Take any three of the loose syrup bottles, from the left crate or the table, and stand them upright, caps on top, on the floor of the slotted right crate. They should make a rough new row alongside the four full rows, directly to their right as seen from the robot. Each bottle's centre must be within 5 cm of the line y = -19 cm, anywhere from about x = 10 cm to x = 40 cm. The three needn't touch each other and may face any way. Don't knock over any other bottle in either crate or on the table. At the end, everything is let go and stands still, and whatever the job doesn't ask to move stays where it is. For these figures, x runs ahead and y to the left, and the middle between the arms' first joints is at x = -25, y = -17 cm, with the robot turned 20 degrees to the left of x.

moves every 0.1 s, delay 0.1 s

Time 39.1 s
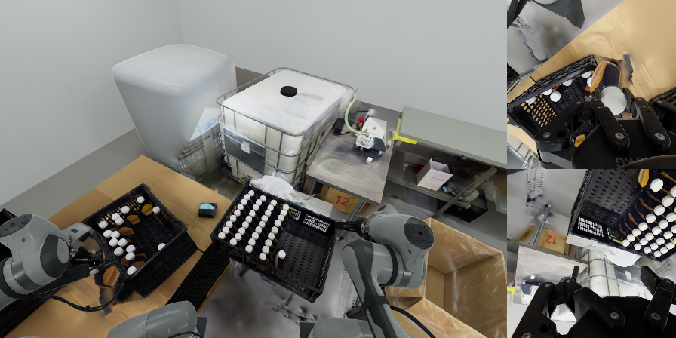C547 R598686344500586551400498505087e578644194 L360704307501600499408500461037e435633212

L509498511
L511499514
L509499512
L505499509
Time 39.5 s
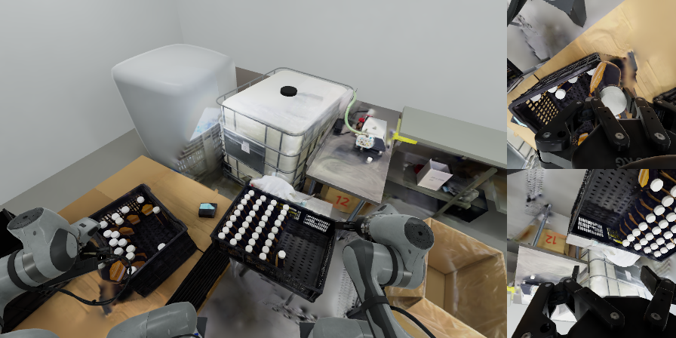C547 R598686344500586551400498505087e578644194 L363704311501600499408500461037e434632213

L504498507e504497505
L505498507e504497505
L505498507
L505499507
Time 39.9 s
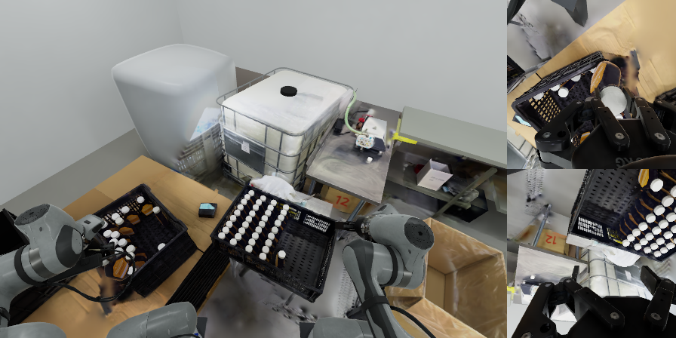C547 R598686344500586551400498505087e578644194 L365703314501600499408500461037e434631214

L503499506
L502499504
L501498502
L500498501
